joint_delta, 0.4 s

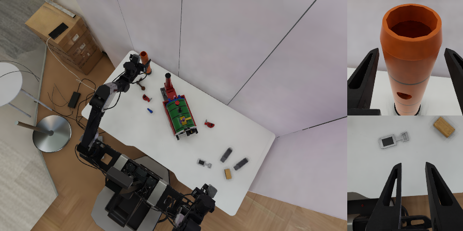R joints -3 55 -43 35 0 1, 180 -343 269, 69 -5 -72, -8 -100 0, 25. L joints 2 144 -90 -39 5 -2, 643 359 187, 96 11 -25, 11 -99 0, 70. Camera 165 -159 1323, 22 14 -97, 53 -85 0

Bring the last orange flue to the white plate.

R500500500500500500499 L500502500500501500499
